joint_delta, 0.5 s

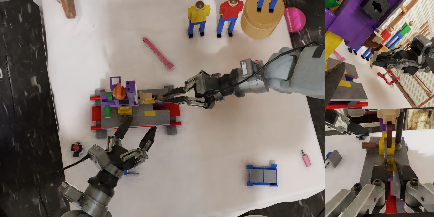R joints 4 51 -104 66 70 44 -30, 429 -60 109, 14 90 -41, 99 -14 2, 13. L joints 52 -51 44 -77 -92 -38 37, 380 7 142, 68 -73 3, -51 -44 74, 99. Camera 107 33 1359, 23 -6 -97, -25 -97 0

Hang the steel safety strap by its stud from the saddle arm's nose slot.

R285510817349465528312487 L500500500500500500500499
